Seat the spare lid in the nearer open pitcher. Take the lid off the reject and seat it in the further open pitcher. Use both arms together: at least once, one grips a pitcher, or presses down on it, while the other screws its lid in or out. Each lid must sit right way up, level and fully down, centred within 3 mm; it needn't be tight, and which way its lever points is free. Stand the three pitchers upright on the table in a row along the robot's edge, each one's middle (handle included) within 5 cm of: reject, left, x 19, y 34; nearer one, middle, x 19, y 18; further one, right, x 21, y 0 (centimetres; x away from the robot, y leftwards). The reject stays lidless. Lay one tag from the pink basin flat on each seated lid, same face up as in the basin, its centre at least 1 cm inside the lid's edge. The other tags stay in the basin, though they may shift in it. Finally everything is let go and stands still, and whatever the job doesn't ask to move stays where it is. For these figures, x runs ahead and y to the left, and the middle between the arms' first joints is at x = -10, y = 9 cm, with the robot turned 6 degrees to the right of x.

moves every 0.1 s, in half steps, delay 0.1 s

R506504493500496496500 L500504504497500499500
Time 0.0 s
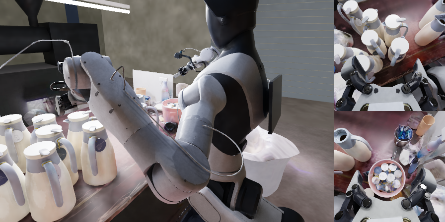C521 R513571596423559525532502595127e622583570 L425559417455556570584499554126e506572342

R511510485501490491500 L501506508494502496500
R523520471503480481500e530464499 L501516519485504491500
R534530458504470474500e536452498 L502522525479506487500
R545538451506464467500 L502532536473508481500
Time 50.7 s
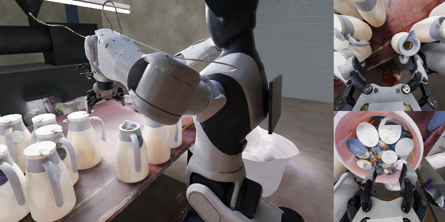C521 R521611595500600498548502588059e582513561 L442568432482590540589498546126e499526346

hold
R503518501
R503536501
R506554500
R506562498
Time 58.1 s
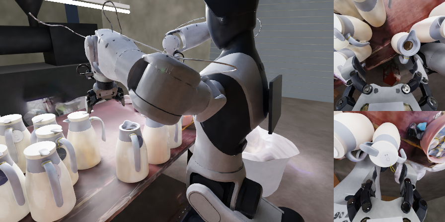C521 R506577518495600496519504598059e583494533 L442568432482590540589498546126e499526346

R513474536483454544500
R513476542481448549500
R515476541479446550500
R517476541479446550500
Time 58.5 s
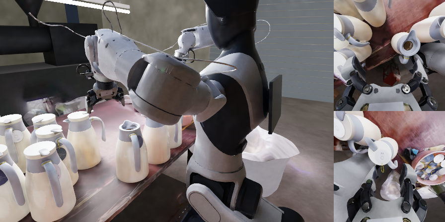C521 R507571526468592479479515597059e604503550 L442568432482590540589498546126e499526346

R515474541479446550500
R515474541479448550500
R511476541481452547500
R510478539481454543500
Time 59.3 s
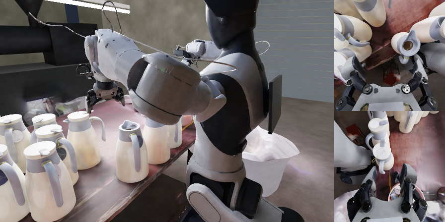C521 R510563539451559435421503562059e620536571 L442568432482590540589498546126e499526346

hold
hold
hold
hold
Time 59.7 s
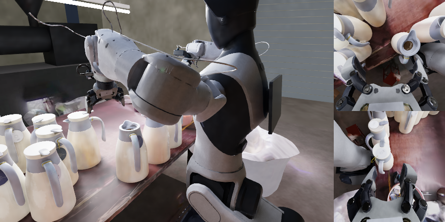C521 R510563540451558435421502561059e620538571 L442568432482590540589498546126e499526346

hold
hold
hold
hold
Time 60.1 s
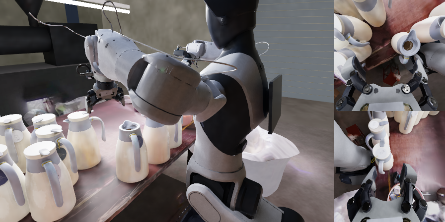C521 R510563540451558435421502561059e620538571 L442568432482590540589498546126e499526346

hold
hold
hold
hold
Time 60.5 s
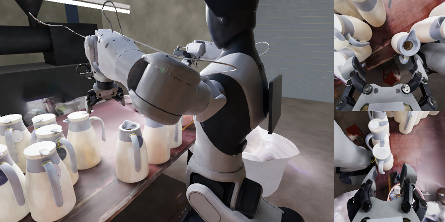C521 R510563540451558435421502561059e620538571 L442568432482590540589498546126e499526346

done
